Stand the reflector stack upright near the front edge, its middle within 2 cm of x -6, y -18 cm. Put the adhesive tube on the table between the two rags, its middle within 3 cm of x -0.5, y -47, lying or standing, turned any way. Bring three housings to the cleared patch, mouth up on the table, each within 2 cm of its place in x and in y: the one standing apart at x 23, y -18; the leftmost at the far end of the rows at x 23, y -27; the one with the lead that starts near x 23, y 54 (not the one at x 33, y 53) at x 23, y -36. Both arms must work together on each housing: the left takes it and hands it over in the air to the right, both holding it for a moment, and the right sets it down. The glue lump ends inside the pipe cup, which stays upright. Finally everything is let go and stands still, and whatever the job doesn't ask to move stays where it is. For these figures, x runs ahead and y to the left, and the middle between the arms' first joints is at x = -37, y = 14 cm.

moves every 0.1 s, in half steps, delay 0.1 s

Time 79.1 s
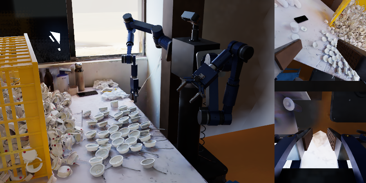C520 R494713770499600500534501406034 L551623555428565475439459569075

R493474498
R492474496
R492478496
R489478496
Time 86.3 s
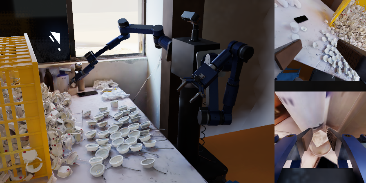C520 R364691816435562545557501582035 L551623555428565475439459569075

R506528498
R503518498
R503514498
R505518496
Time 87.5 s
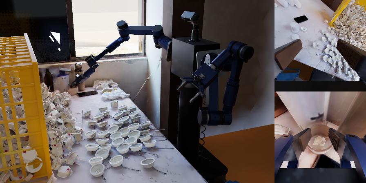C520 R365698815435562545557501582041 L551623555428565475439459569075

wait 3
R502488499
R500476500
R500474497
R498470501
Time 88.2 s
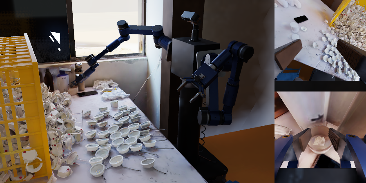C520 R366696815435562545557500582041 L551623555428565475439459569075

R499482498
R503482498
R506476495
R506474495
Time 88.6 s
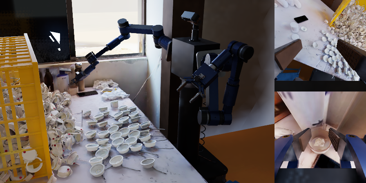C520 R366691814435562545557500582041 L551623555428565475439459569075

R508474494
R505482496
R499494498
hold
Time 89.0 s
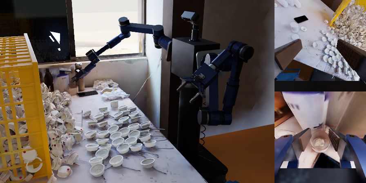C520 R367687814435562545557500582041 L551623555428565475439459569075

hold
hold
R500500500500500500535
R500500500502500499535
R500500500500500500525
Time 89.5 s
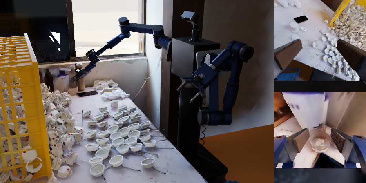C520 R367687814435562545557500582059 L551623555428565475439459569075

R500500500500500500507
hold
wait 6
R507504492499498498500
R524514466495496491500
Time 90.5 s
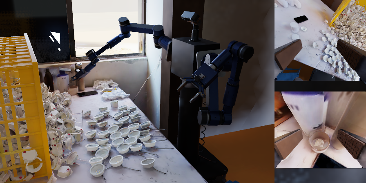C520 R368687814436562545557500582075 L551623555428565475439459569075

R548526435491492482500
R572534406488488474500
R594538384487484467500
R615534368486480463500
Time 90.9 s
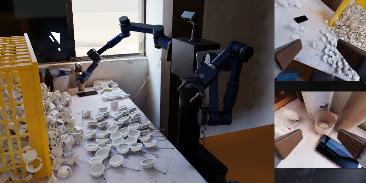C520 R380693798444575536551497586075 L551623555428565475439459569075

R638528358484476459500
R653518358484472457500
R665506364484470457500
R668494377484468457500
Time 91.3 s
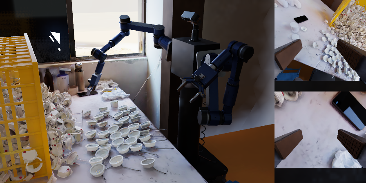C520 R412699768467593517531494595075 L551623555428565475439459569075

R664484395486468460500
R647476416487472467500
R625476436489476473500
R592480459494482479500
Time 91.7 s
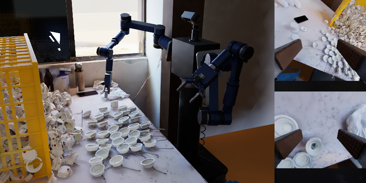C520 R446696746492600503508498600075 L551623555428565475439459569075

R553486477497488490500
R518494491
hold
hold
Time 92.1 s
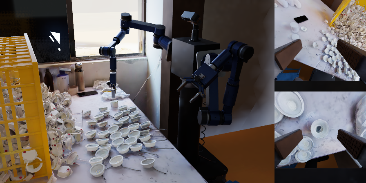C520 R456693742499600500500500600075 L551623555428565475439459569075

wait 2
R500512500
R502524499
R503528500
R501530502
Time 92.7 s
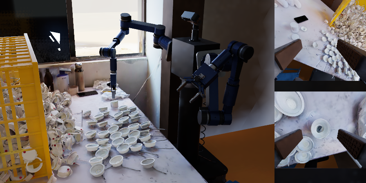C520 R457696741499600500499500600075 L551623555428565475439459569075

R501524502
R503520500
R500522500
R501522502
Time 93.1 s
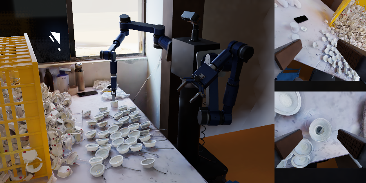C520 R457701741499600500499500600075 L551623555428565475439459569075

R501520502
R500518500
R500516500
R501514502
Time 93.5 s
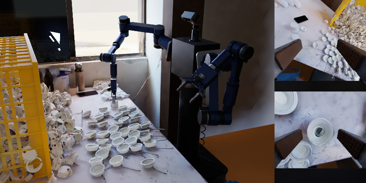C520 R457705741499600500499500600075 L551623555428565475439459569075

R501508502
R500502500500502500495
R499500498500502500495
R500500500500500500494
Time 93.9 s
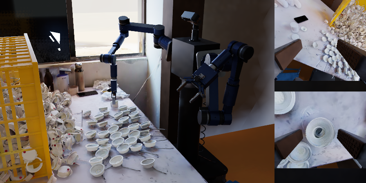C520 R457706741499600500500500600073 L551623555428565475439459569075

R500500500499500498494
R500500500500500500494
R500500500500500500494
R500500500500500500494
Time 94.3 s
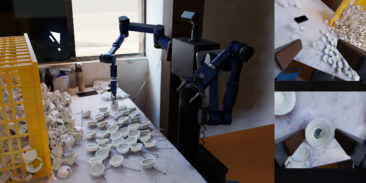C520 R457706741499600500500500600064 L551623555428565475439459569075

R498500501500500500494
R500500500499500498494
R500500500500500500494
R500500500500500500495
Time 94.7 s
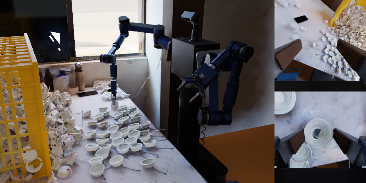C520 R457706741500600499500501600059 L551623555428565475439459569075

R500500500500500500495
R500488500500500500507
R500476500
R500472500
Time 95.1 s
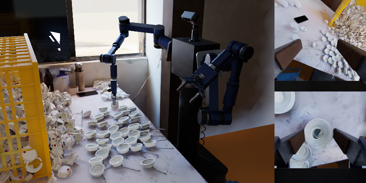C520 R457706741500600500500500600059 L551623555428565475439459569075

R499472498
R499482498
R500494500
hold
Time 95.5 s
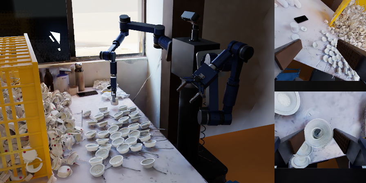C520 R457701741500600500500500600059 L551623555428565475439459569075

hold
hold
R508500507
R532502525
R560502545
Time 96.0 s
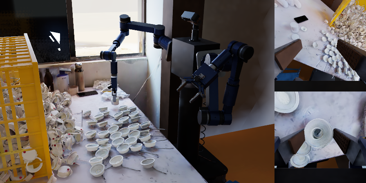C520 R459701742500600500499500600059 L551623555428565475439459569075

R579500553
R583498555
R574496546
R548498529
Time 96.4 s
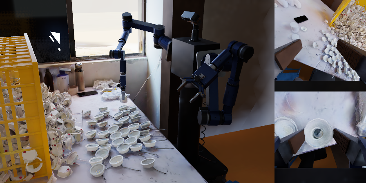C520 R476700753500600499500501600059 L551623555428565475439459569075

R517500512
R502500503
hold
hold
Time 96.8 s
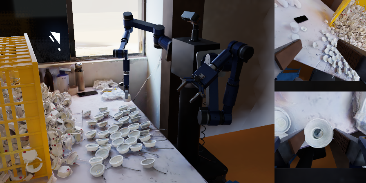C520 R480700756500600499500501600059 L551623555428565475439459569075

hold
R501512502
R500524500
R500526500
R503516500
R503512500
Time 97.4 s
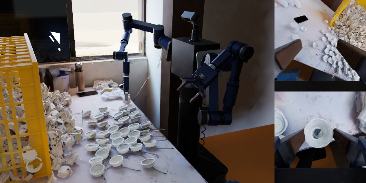C520 R480704756500600499500501600059 L551623555428565475439459569075

R500514500
R500508500
hold
R500500500500500500517
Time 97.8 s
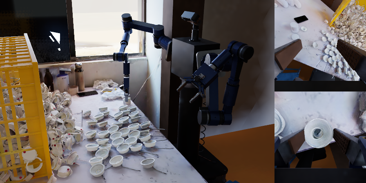C520 R480706756500600499500501600059 L551623555428565475439459569075

R500500500500500500517
R500500500500500500513
hold
hold
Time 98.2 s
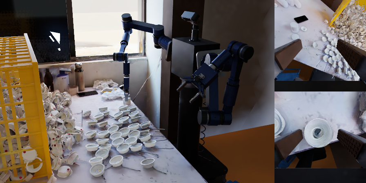C520 R480706756500600499500501600074 L551623555428565475439459569075

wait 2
R500488500
R500476500
R500474500
R498472501
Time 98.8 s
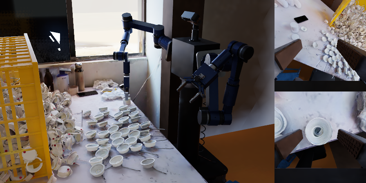C520 R480704756500600500500500600074 L551623555428565475439459569075

R499472498
R499472498
R499472498
R499478498
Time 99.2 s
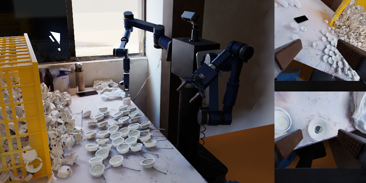C520 R480698756500600500500500600074 L551623555428565475439459569075

R499490498
hold
hold
hold
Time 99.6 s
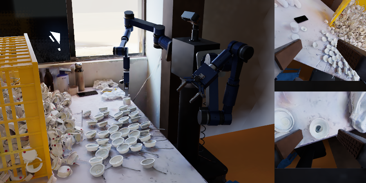C520 R480695756500600500500500600074 L551623555428565475439459569075

L500500497
L501500492499500498500
L502498486498500497500
L506498478495500494500
L505496474492500493500
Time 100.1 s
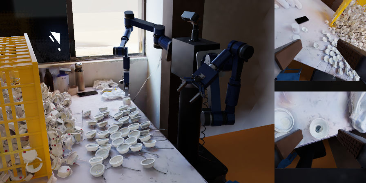C520 R480695756500600500500500600074 L551623553429565474439462569075

L504496469492500493500
L504494466493502491500
L501494466493502488500
L497494467493502488500
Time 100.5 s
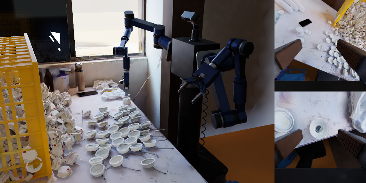C520 R480695756500600500500500600074 L551621547432568471438469572075

L495498471495504486500
L489500473496506485500
L482502476498508484500
L476508483499508483500
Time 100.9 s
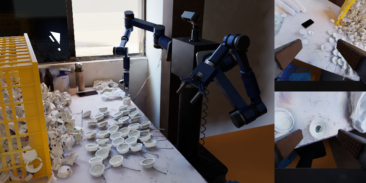C520 R480695756500600500500500600074 L549620541438573471438477575075

L471516489502506483500
L465524494506506482500
L460534498509506483500
L457546500512506483500
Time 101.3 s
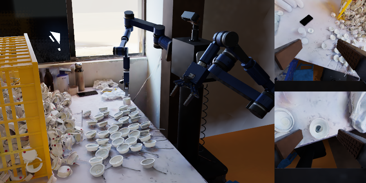C520 R480695756500600500500500600074 L541623539445580477440481578075

L456556506515504483500
L456568509516500482500
L456578512518498481500
L461590512519496482500
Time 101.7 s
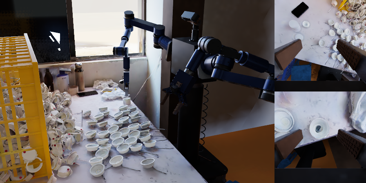C520 R480695756500600500500500600074 L530635541454588488439478576075

L465596514521494484500
L474600512521492484500
L480606510519490485500
L486608508519488485500
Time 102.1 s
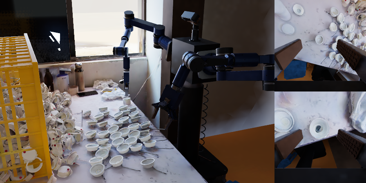C520 R480695756500600500500500600074 L522655543463593500433473569075

L493608508517486486500
L499602508516486488500
L508596507514488489500
L509584505511488491500
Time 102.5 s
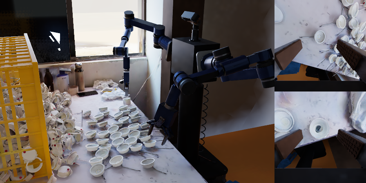C520 R480695756500600500500500600074 L520676545470595509424471558075

L511574504508488491500
L511560501507490492500
L508542501506494495500
L506524501
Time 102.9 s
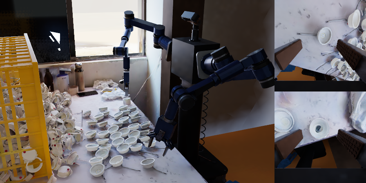C520 R480695756500600500500500600074 L522691546475596513418471549075

L503508500
hold
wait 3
L496512501497500500495
L494524505497500500495
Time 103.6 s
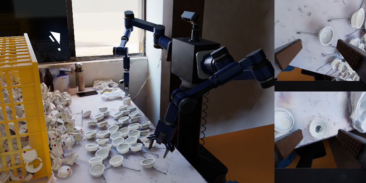C520 R480695756500600500500500600074 L522693546475596514417472548075

L493526508498500501492
L494526505498500501492
L494526505498500501492
L496518505498500501492
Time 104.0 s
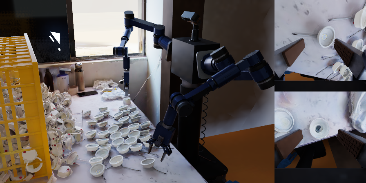C520 R480695756500600500500500600074 L520698547474596512417471548065

L498518504500500500492
L494524502500500500492
L495524504500500500492
L495520504500500500492
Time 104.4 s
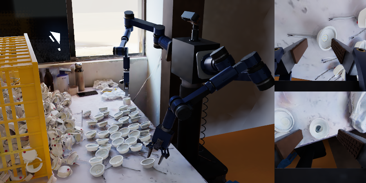C520 R480695756500600500500500600074 L519703548473596512417471549054

L497510502500500500492
L500502500500500500492
L500500500500500500492
L500500500500500500492
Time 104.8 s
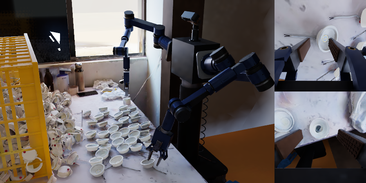C520 R480695756500600500500500600074 L518705549473596512417471549042

L500500500500500500492
L500500500500500500492
L500500500500500500492
L500500500500500500492
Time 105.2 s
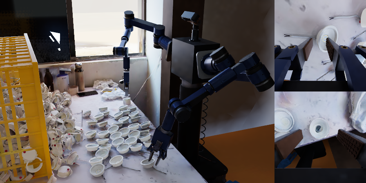C520 R480695756500600500500500600074 L518705549473596512417471549031

L500500500500500500492
L500500500500500500492
L500500500500500500492
L500500500500500500492
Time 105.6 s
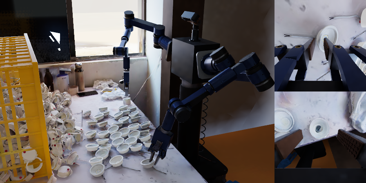C520 R480695756500600500500500600074 L518705549473596512417471549019

L500500500500500500492
L500500500500500500494
L500500500500500500495
L500500500500500500495
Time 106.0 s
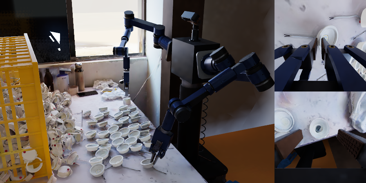C520 R480695756500600500500500600074 L518705549473596512417471549008

L500500500500500500495
L500500500500500500495
L500500500500500500495
L500488500500500500506
L500476500
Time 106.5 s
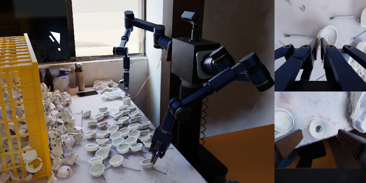C520 R480695756500600500500500600074 L519705549474596512417471549006

L499472498
L499480498
L499480498
L500474500
